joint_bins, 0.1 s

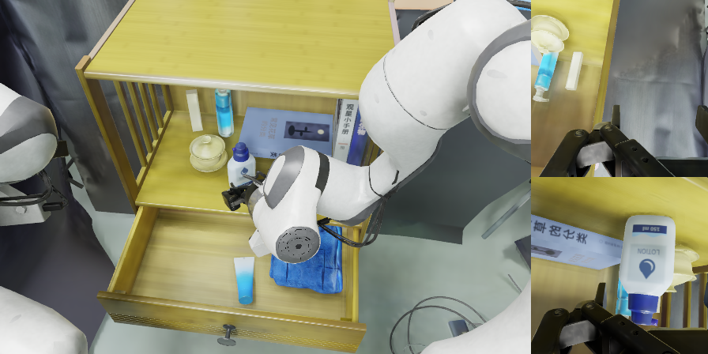R joints -5 23 45 -139 -148 137 139, 473 71 257, 79 34 -51, -45 88 -11, 88. L joints -15 -54 24 -163 -137 202 142, 338 424 440, 75 6 -66, -17 98 -9, 70. Camera -127 -38 960, 65 8 -75, 13 -99 0

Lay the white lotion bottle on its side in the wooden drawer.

127 130 128 129 124 125 131 254 128 128 128 128 128 128 128 203
